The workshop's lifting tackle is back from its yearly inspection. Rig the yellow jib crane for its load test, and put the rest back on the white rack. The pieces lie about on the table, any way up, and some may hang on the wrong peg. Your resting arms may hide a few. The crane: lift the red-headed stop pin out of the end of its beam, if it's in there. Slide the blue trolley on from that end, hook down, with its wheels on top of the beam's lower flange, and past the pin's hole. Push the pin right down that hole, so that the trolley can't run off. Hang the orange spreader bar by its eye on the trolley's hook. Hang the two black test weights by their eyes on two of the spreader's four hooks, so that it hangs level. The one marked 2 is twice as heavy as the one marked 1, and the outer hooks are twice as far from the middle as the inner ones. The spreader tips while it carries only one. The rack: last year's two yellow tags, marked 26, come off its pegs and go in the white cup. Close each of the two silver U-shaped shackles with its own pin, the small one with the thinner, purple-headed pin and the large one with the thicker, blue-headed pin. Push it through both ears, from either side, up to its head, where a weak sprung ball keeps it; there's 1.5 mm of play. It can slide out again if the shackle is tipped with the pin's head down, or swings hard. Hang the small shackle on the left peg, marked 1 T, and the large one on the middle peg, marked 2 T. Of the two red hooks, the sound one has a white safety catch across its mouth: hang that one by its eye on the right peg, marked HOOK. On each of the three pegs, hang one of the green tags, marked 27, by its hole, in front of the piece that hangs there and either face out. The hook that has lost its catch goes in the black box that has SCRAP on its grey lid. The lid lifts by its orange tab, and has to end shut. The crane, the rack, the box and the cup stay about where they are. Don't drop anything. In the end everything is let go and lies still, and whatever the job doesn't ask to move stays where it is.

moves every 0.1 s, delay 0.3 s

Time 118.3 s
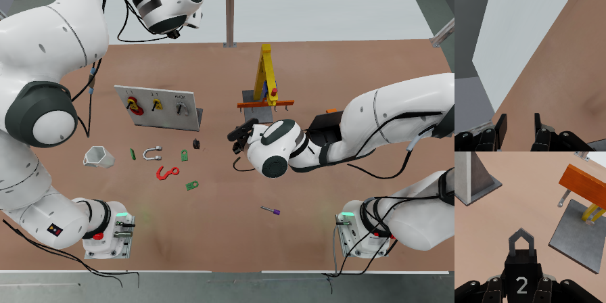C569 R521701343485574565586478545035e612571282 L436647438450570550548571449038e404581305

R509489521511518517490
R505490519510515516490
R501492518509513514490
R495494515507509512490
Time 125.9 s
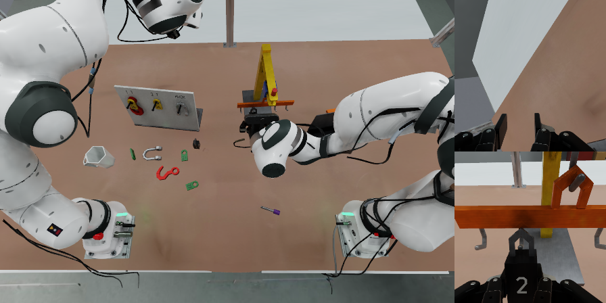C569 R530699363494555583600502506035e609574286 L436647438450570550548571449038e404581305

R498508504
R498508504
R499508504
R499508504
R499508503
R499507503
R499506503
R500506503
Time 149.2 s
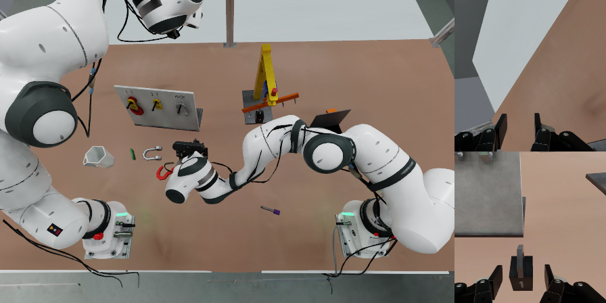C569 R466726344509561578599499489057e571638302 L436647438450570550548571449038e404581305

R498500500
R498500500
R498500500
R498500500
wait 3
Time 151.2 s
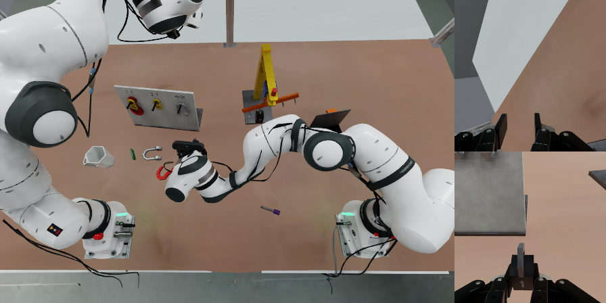C569 R465725344508563577599501489027e571638303 L436647438450570550548571449038e404581305

R508483499
R509490498
R510494497
R510494497
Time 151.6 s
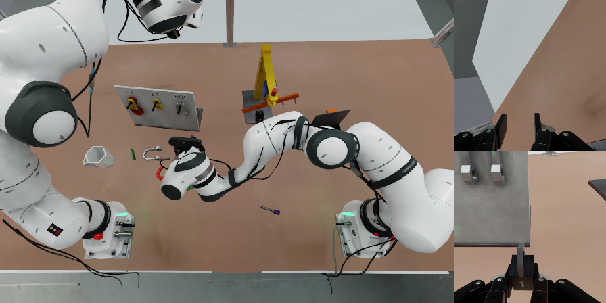C569 R463718345507563578599501490027e572636303 L436647438450570550548571449038e404581305

R510494497
R510494497
R510493498
R509493498
R506493499
R505495500
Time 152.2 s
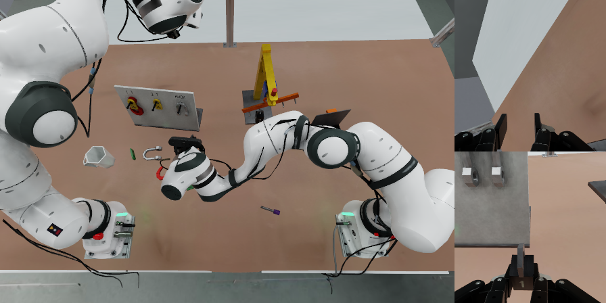C569 R464718344508562578599500490027e572635303 L436647438450570550548571449038e404581305

R504497500
R504498500
R504497500
R503497500
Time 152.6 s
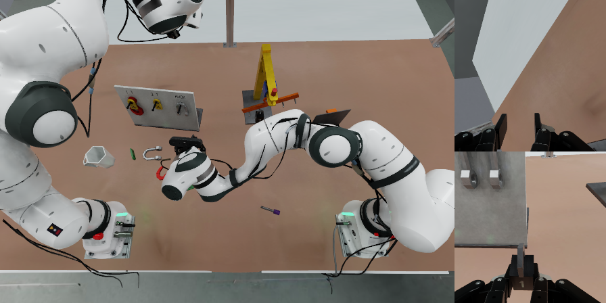C569 R465717344508562578600500490027e572634304 L436647438450570550548571449038e404581305

R503497500
R503497500
R503497500
R503497500
R503497500
R502497500
R501498500
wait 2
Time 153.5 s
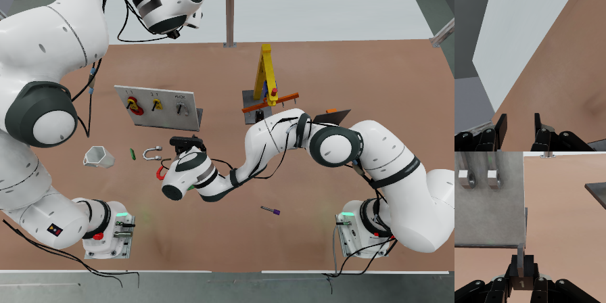C569 R465716344508562578599499490027e573633304 L436647438450570550548571449038e404581305

hold
hold
hold
hold
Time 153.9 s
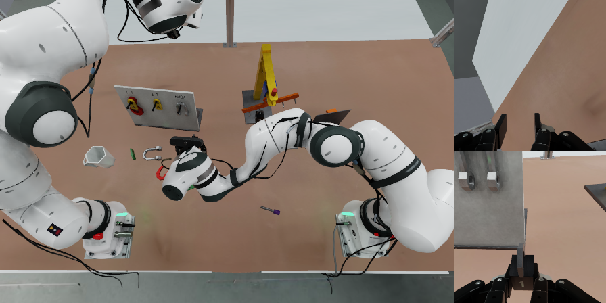C569 R466716344509562578599499490027e573633304 L436647438450570550548571449038e404581305

hold
R500495494499495501490
R500491488498490502490
R508486479495484503490
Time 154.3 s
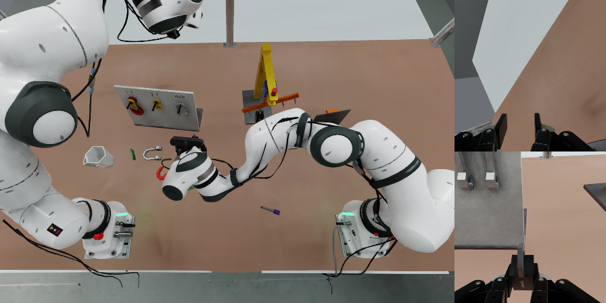C569 R466716344509562578599500489027e573632304 L436647438450570550548571449038e404581305

R517481472492479504490
R519483477492482503490
R528480477492481503490
R532479477492481503490
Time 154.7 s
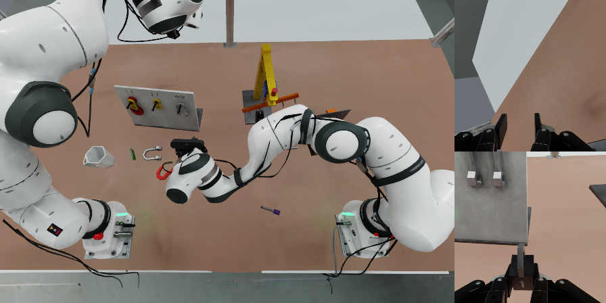C569 R466714339499564577600500500027e578626308 L436647438450570550548571449038e404581305

R527480477493482503490
R531476479493482503490
R532473481493481504490
R531471482494480504490e559458512
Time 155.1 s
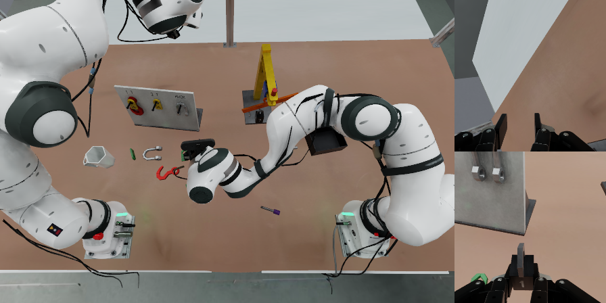C569 R475710333486570570599503517027e591615317 L436647438450570550548571449038e404581305

R533468486494480504490e563458509
R535465490496480504490
R535463492496480504490
R522466494498484504490
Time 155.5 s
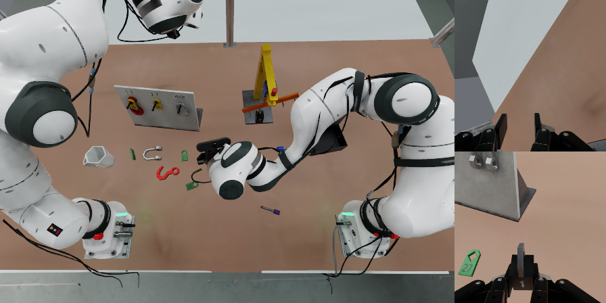C569 R487708328474576560595507531027e607605323 L436647438450570550548571449038e404581305

R521465496499485504490
R520464497499484505490
R522460498499482506490
R513462502500486506490
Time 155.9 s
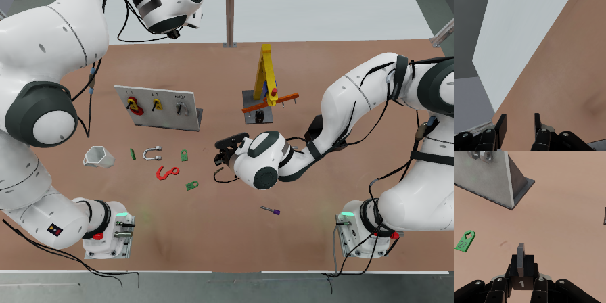C569 R501705325467579551590510543027e625597324 L436647438450570550548571449038e404581305

R516461506501486507490
R517460507501485507490
R520457507501483508490
R511459509502486508490
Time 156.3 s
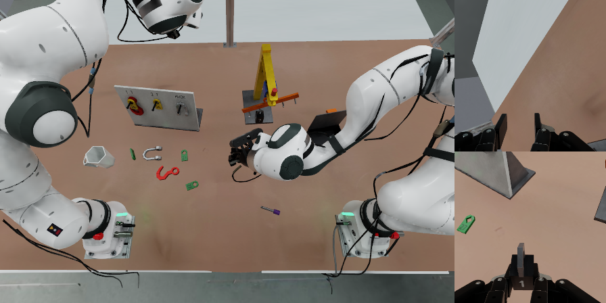C569 R513702323461582542584513553027e640593323 L436647438450570550548571449038e404581305

R514459512502487508490
R515459513502486508490
R519457514501484509490
R510459515501488508490
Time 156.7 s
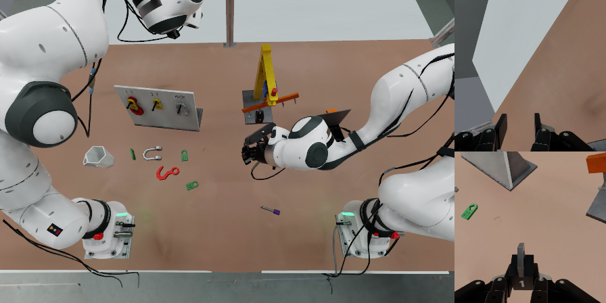C569 R524699323455583534577517561027e656592320 L436647438450570550548571449038e404581305

R513459518501488509490e547502478
R515457518501487509490
R510457517501487509490
R515457522502487509490
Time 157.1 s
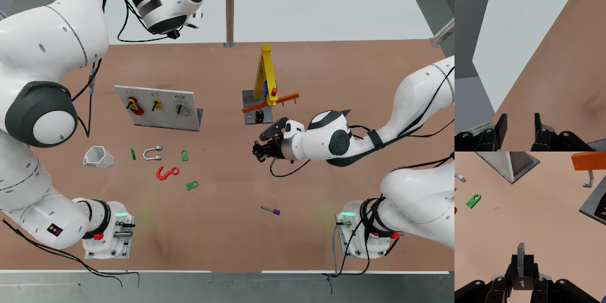C569 R534696324451583526570520568027e669591314 L436647438450570550548571449038e404581305

R518456524502487510490
R519456525502487511490
R519455526503487512490
R518454527503487513490
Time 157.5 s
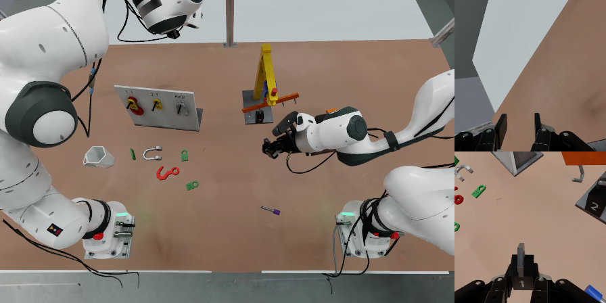C569 R544694325448584516562524574027e680591307 L436647438450570550548571449038e404581305

R518452528502486514490
R521452532502485514490
R524451535502485515490
R526451539502484516490
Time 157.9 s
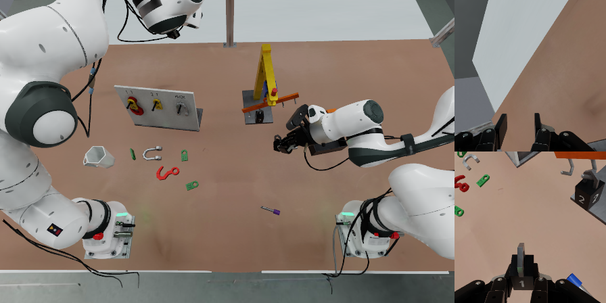C569 R554693327446584507555528579027e692595299 L436647438450570550548571449038e404581305

R528452544502484516490
R522455545503487515490
R522459553503487515490
R522464558502486514490
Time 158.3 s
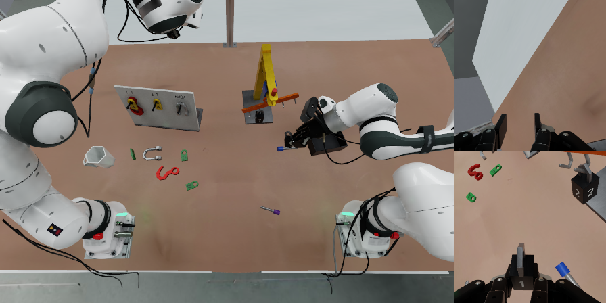C569 R566690330443581491539537584027e709613291 L436647438450570550548571449038e404581305

R523468560501486514490
R518473563501486514490e499529519
R512476563501487514490e492521528
R504481561501488512490
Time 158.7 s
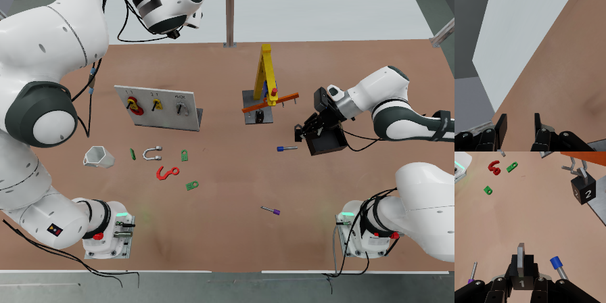C569 R573686335440578480526542587027e715625287 L436647438450570550548571449038e404581305

R498484558502489510490
R491487553503492509490
R487488547504496508490e485503531
R487489542504499508490e488501523
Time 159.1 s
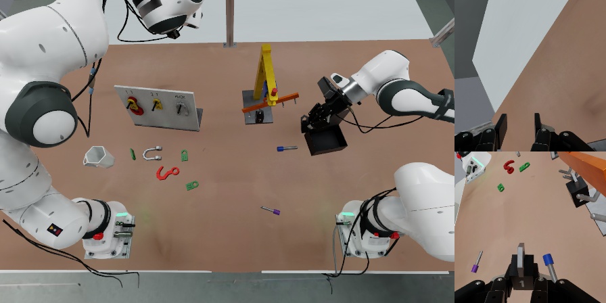C569 R579686345438571467510549587027e714630292 L436647438450570550548571449038e404581305

R492487537505500507490
R495488538506501506490
R495488539507502506490
R494489539507502506490
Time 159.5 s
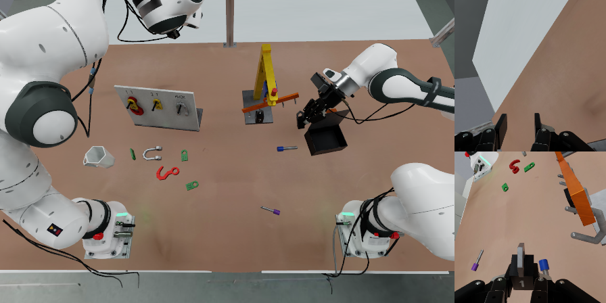C569 R576687348439569462505551586027e711631299 L436647438450570550548571449038e404581305

R493489539507502506490
R492489539508502505490e491492512
R493488539508502505490e491491511
R494487538508501505490
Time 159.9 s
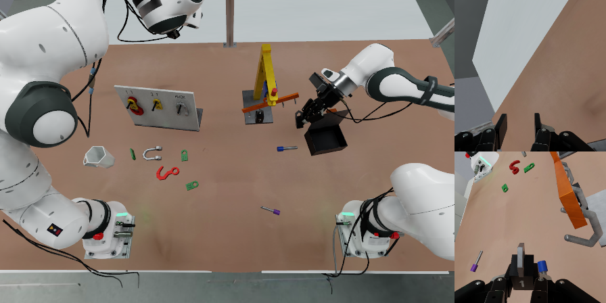C569 R575689349438569461504552585027e710631301 L436647438450570550548571449038e404581305

R497487536508501504490
R498486536508502504490
R498486535507502504490
R498486535507502505490
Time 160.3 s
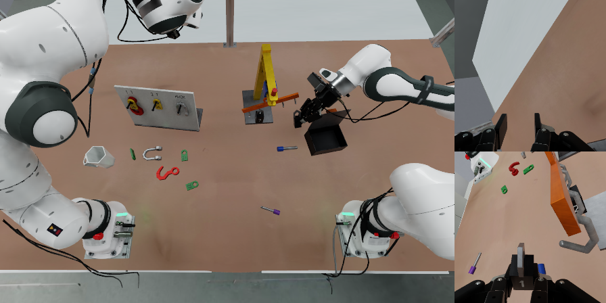C569 R574689350438568461504552586027e709631302 L436647438450570550548571449038e404581305

R498486534507502505490
R498486534508502505490
R497485534508502505490
R497485534508502505490
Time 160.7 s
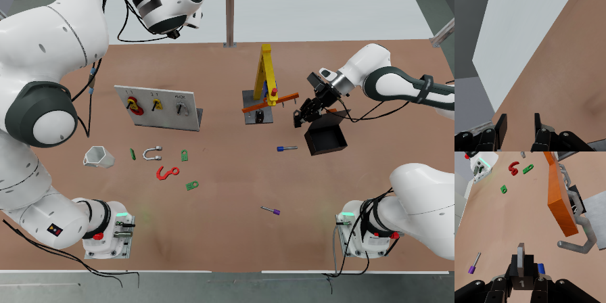C569 R574689351438568462504552585027e709630302 L436647438450570550548571449038e404581305

R498485534508502504490
R498485534508501504490
R498485534508501504490
R498485534508502504490
R498485534507502504490
R498485534507502504490
R498485534507502504490
R498485534507502504490
R498485534507502504490
R498486529507501504490
R499489520505500502490
R499494510503500501490
R500497504
R500498503
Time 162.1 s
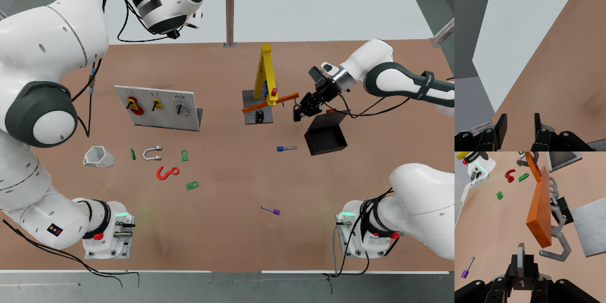C569 R573687357435568466503548588027e708630303 L436647438450570550548571449038e404581305

R501498503
R501498503
R501498503
R501498502
R501498502
R501498502
R501498502
R501498502
R501498502
R500499503
R500501505502499501490
R500502507
R500504509
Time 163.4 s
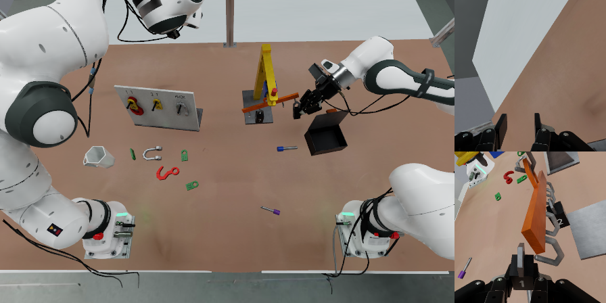C569 R573686359435568467503546589027e707629304 L436647438450570550548571449038e404581305

R500504508
R500506508
R501508507
R501508506
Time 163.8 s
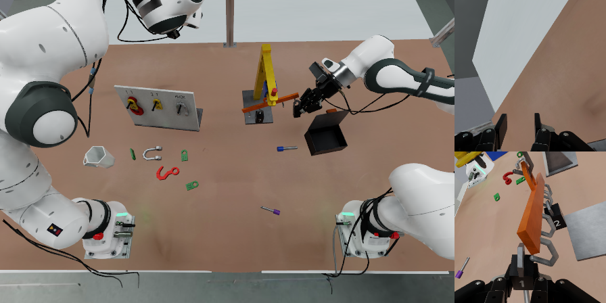C569 R573686361435568468502545589027e707629305 L436647438450570550548571449038e404581305

R501509506
R502509505
R502509504
R502508503
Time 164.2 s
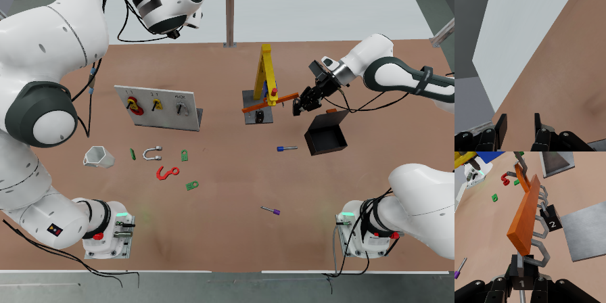C569 R573687363434568468502544590027e706629306 L436647438450570550548571449038e404581305

R502507502e498500503
R502506500e498500502
R501506500
R501506499
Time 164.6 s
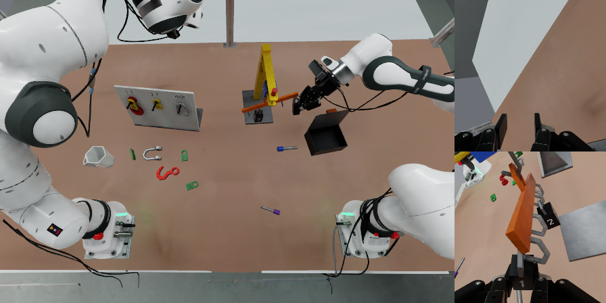C569 R573687365434568468502544590027e706629306 L436647438450570550548571449038e404581305

R501506499
R501505499
R501505499
R501505499
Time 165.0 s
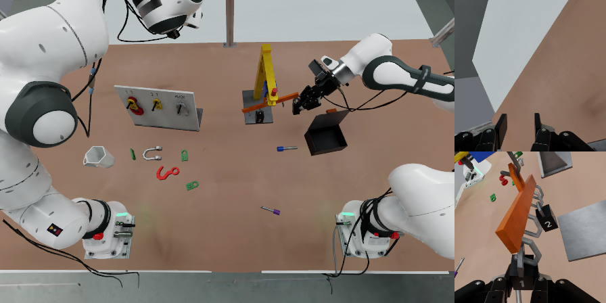C569 R574688365434568468502544590027e706629306 L436647438450570550548571449038e404581305

R501505499
R501505498
R501505499
R501504499
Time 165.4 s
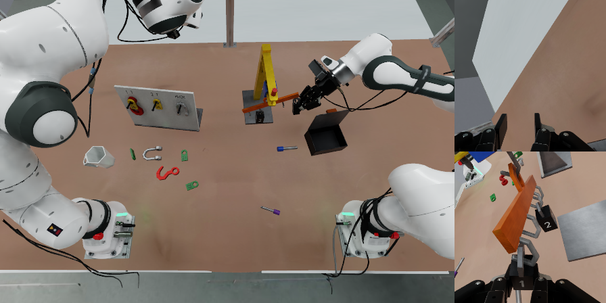C569 R574688365434568468502544590027e706629306 L436647438450570550548571449038e404581305

R501502499
R501502499
R501502499
R501502499
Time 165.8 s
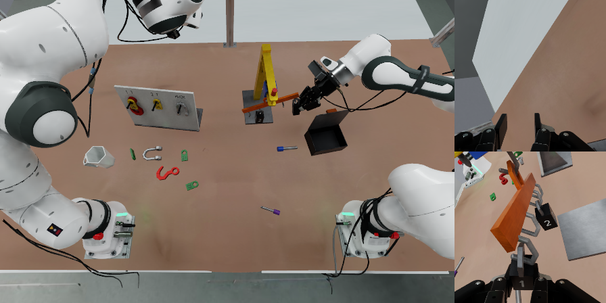C569 R574689365434568468502545589027e706629307 L436647438450570550548571449038e404581305

R501502499
R501502499
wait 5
R501500500501499500490
R501500501503499500490
R501500503506498500490
R501500504508498499490
R501501505510498499490
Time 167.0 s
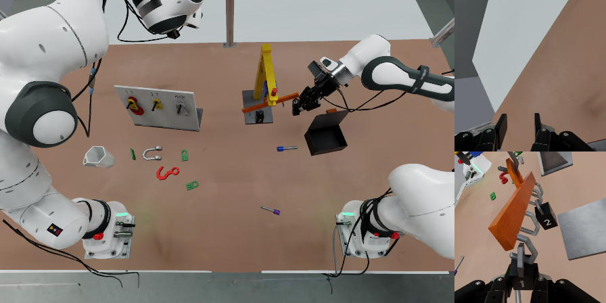C569 R574689365435568467501544590027e706629307 L436647438450570550548571449038e404581305

R501501507512499499490
R500502507513499500490
R499502505513499500490
R499501503513499501490
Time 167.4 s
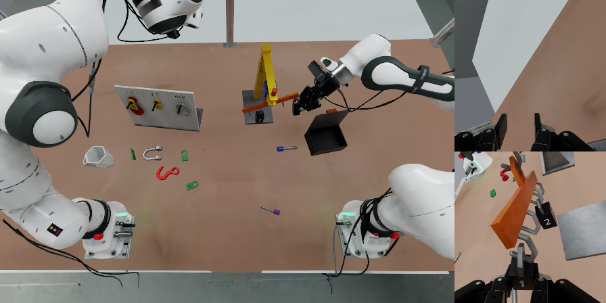C569 R574689366436570469499539592027e705628307 L436647438450570550548571449038e404581305

R499501502513500501490
R500501502513500501490
R502501502513500501490
R503501501514500501490
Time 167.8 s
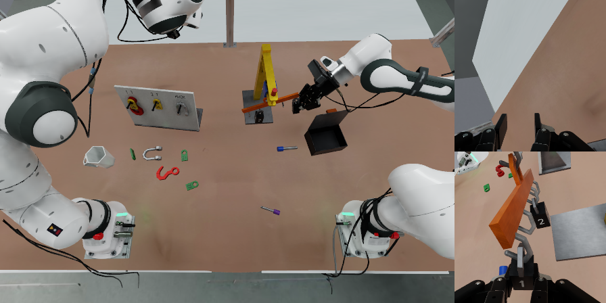C569 R574690368436573474496531595027e705628307 L436647438450570550548571449038e404581305

R504501501514500502490
R504501501514500502490
R504501501513500502490
R503501501513500502490
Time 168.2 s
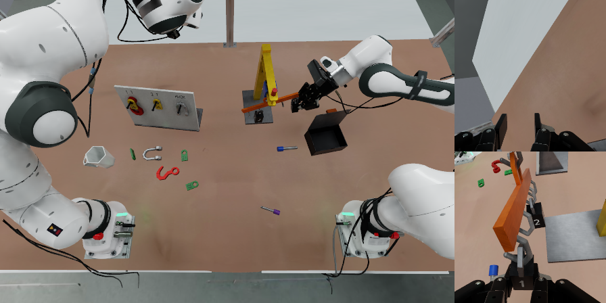C569 R574691370437575481494520598027e706628306 L436647438450570550548571449038e404581305

R503501501513500502490
R501502500512500503490
R500503499510500503490
R499505497508501504490
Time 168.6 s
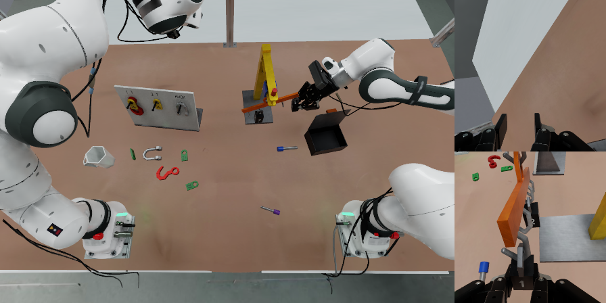C569 R574692371436576486492511599027e707628304 L436647438450570550548571449038e404581305

R497506497506502506490
R495506496504502507490
R494506495503502508490
R493505495503502508490
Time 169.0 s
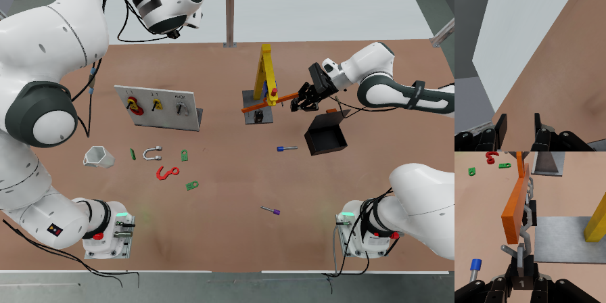C569 R574694372436576490490505599027e707628304 L436647438450570550548571449038e404581305

R491505496503502509490e507519494
R489504495503501510490e507521496
R488505495502501510490
R487505495501501510490
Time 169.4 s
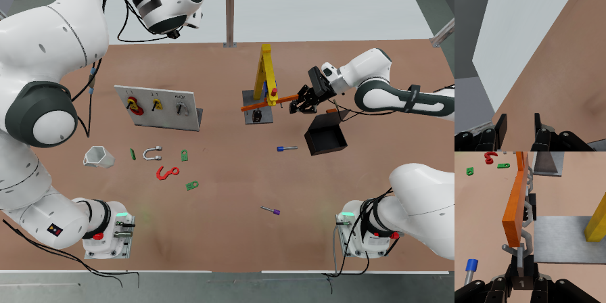C569 R573698372433574491491503600027e708629304 L436647438450570550548571449038e404581305

R486505495500501510490
R488502496500501509490
R489501496501501509490e504519498
R489501497501502509490e504517498
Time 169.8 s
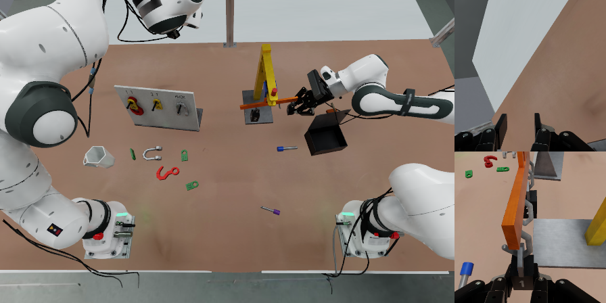C569 R572701372430571492491502600027e708631304 L436647438450570550548571449038e404581305

R489501497501502508490
R489501495500501508490
R490501494499501508490
R490500494499501508490
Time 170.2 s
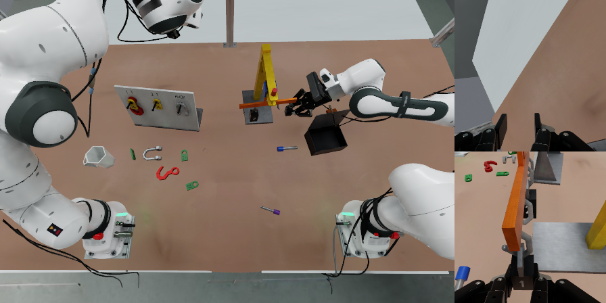C569 R570703372426567493491501600027e708634305 L436647438450570550548571449038e404581305

R491499495499501507490e503513498
R492499495500501507490e502510499
R492498496500501506490
R493498496500501505490
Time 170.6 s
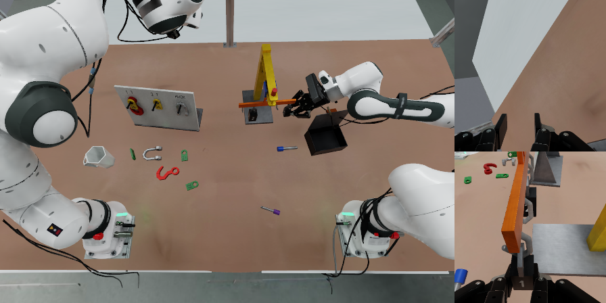C569 R568704372425565493491501600027e707635306 L436647438450570550548571449038e404581305

R494497495500501504490
R495497495500501503490
R495497495500501503490
R495497495500501503490
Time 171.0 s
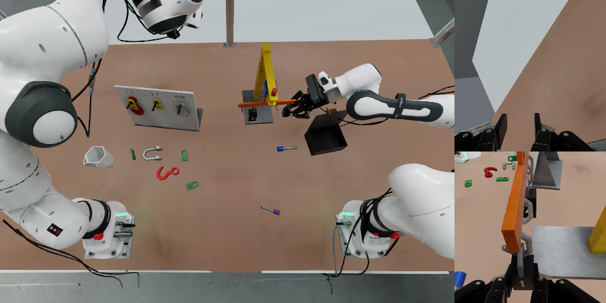C569 R568704372423563493491501600027e707635306 L436647438450570550548571449038e404581305

R495497495500501503490
R495497495500501503490
R495497495500501503490
R496497495
R497497496
R498497497
R498497497
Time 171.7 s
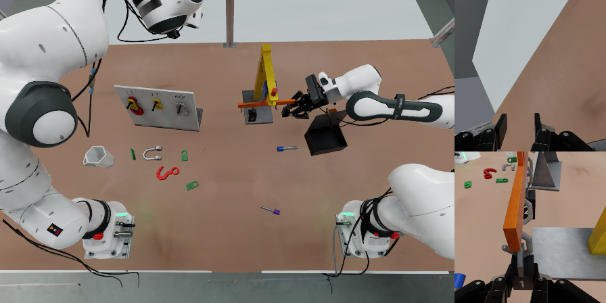C569 R567704371422563493492501600027e707635306 L436647438450570550548571449038e404581305

R498497497
R498497498
R499497498
R499497499
R499496499
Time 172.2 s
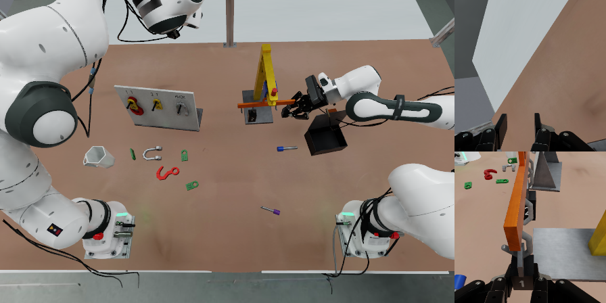C569 R567704371422562493492501600027e707635306 L436647438450570550548571449038e404581305

R499496499
R499496499
R499496499
R499496499
R499496499500500501514
R499497500500500501514
R499497500500500501514
R500498501501500500509
